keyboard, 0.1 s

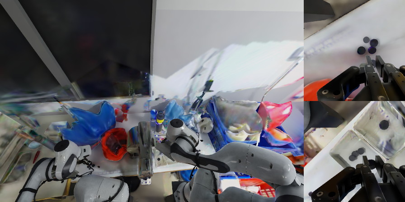R 149 893 287, -1 99 -12, -81 6 58, 18. L -440 973 229, 0 100 0, -93 0 38, 14. Camera 1065, 3 76 65, 100 -3 0

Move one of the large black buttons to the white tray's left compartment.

R> a8 f2 s2 q6 j2 x18 L> x14
